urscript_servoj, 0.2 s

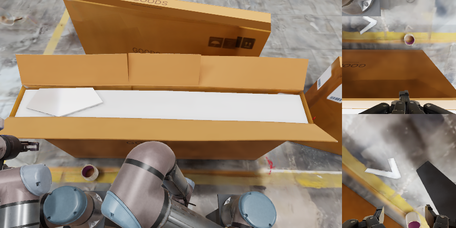R joints 159 -33 139 -218 -97 21, 59 128 422, 24 30 -92, -74 67 3, 67. L joints 103 -150 141 -105 -95 12, 190 469 850, 42 0 -91, -1 100 0, 1. Camera -89 -29 1567, 51 1 -86, 2 -100 1
servoj([2.7784, -0.5730, 2.4344, -3.8046, -1.6848, 0.3734]) # right
rq_move(59) # right
servoj([1.7933, -2.6129, 2.4627, -1.8408, -1.6622, 0.2099]) # left
rq_move(253) # left

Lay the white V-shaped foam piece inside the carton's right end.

servoj([2.8419, -0.2309, 2.2284, -3.9173, -1.7076, 0.2733]) # right
rq_move(58) # right
rq_move(254) # left
